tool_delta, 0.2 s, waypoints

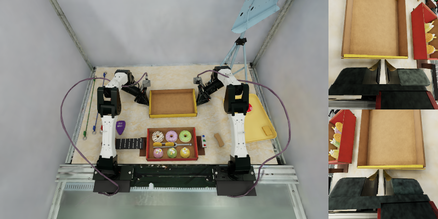R 165 931 576, -82 50 -26, -2 43 90, 11. L -143 932 578, 83 51 -24, 1 -44 -90, 11. Camera 960, -4 87 50, 100 4 0

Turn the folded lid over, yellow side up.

R515501503497500498499 L513503498502501504499
